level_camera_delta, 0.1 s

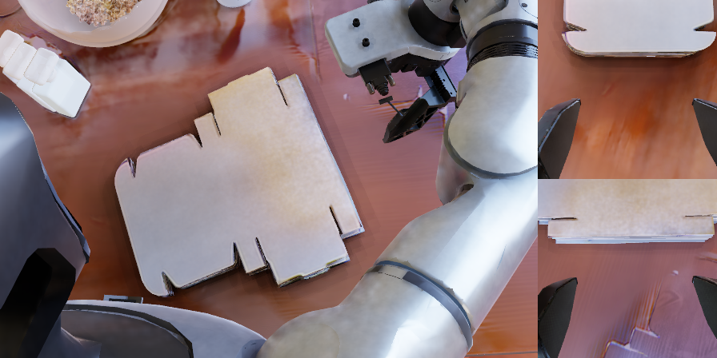R -46 630 299, -56 80 -21, -33 1 94, 81. L -378 639 185, 51 84 16, 32 -1 -95, 81. Camera 721, -22 92 33, 97 23 0

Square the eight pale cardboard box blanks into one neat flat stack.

done
